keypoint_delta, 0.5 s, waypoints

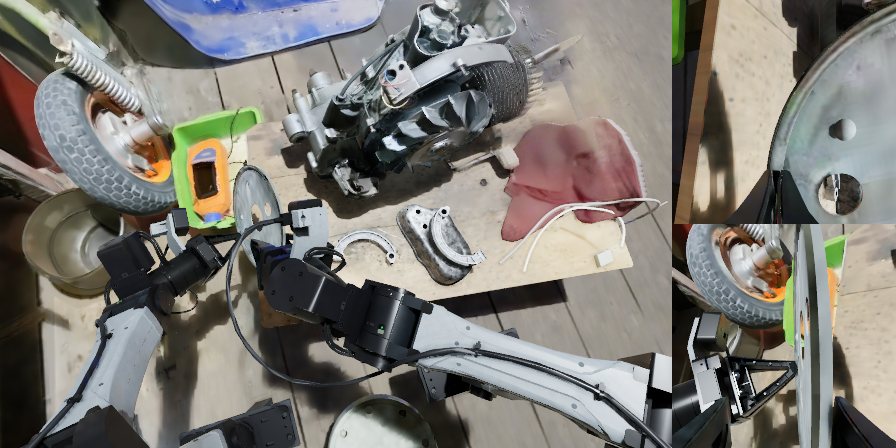R -101 546 122, -60 53 59, 78 53 32, 52. L -194 669 156, 61 48 63, 49 -85 17, 5. Camera 750, 0 96 27, 100 0 0

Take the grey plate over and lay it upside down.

R499510504501505500512506502 L500500500498505499503496500
